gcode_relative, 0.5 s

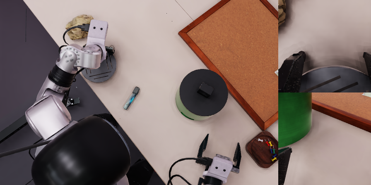R 315 -153 46, 82 53 -21, 56 -82 9, 82. L 220 302 12, 38 36 -85, 68 -73 -1, 56. Camera 97 -49 931, 13 17 -98, 79 -61 0

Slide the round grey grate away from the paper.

T2 G91 G1 X-18.1 Y-16.0 Z0.1 A0.0 B0.1 C1.1 S56.8
